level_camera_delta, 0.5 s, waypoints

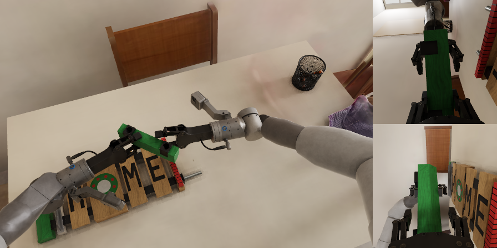R -69 681 370, -98 1 -20, 1 100 0, 64. L -129 679 368, 83 0 56, 0 100 0, 40. Camera 811, 0 85 53, 100 0 0

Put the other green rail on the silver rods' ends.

R482499488500500500499 L500500500500500500460
